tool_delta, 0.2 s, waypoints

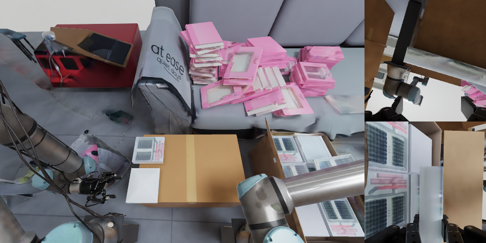R 822 773 196, -85 53 0, -53 -85 0, 33. L -314 812 140, 100 0 -2, 2 28 96, 87. Camera 778, -1 85 53, 100 1 0

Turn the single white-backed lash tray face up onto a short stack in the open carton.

R500500500500500500467 L511509502500500466501
